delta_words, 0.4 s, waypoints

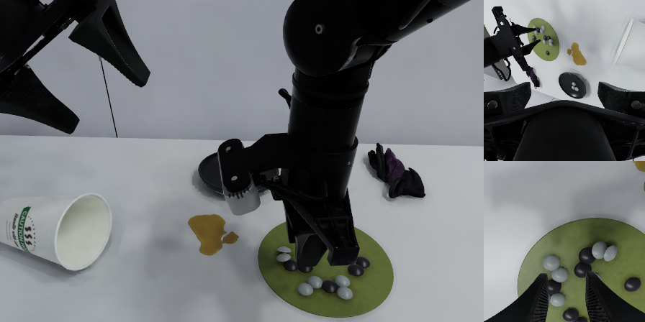R 67 279 291, -4 100 3, -13 -4 99, 27. L -136 134 340, 59 78 20, -81 55 21, 100. Camera 337, 1 52 86, 100 -1 0

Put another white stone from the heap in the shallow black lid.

R right 3 down 9 near 12 tipnear 3 ccw 6 tipright 3 open 1 L right 0
